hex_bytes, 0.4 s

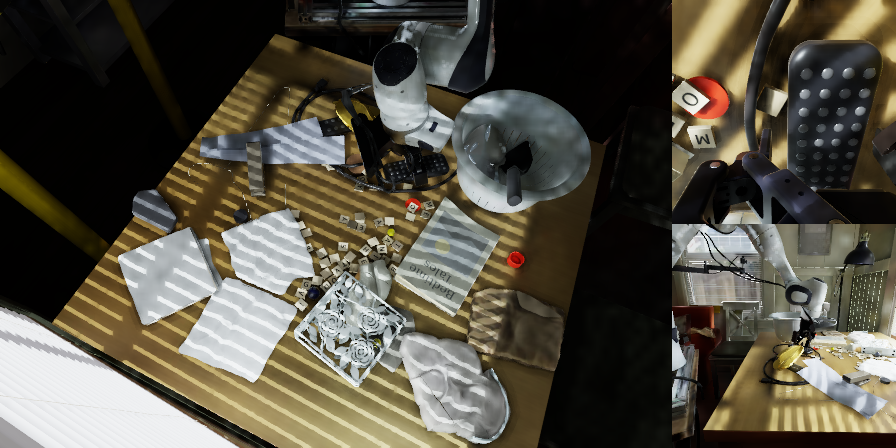R 180 814 555, 25 97 8, -21 -2 98, 76. Camera 834, 0 89 45, 100 0 0

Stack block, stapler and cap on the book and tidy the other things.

7FF8007FC7F77F180D21E
